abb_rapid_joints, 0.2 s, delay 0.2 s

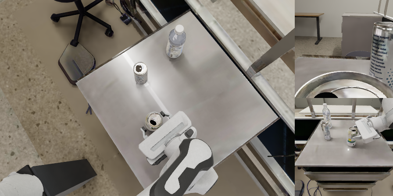R joints -55 51 34 -103 35 104 -94, 543 -77 96, -5 94 -33, 100 6 0, 78. Camera 465 -145 935, 13 18 -98, 81 -59 0
MoveAbsJ [-55.4,51.0,33.5,-102.8,34.6,104.0,-94.0], vmax, fine, tool0;
g_MoveTo 78.0;

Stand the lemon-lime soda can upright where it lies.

MoveAbsJ [-57.1,47.7,33.4,-100.9,33.9,99.4,-91.9], vmax, fine, tool0;
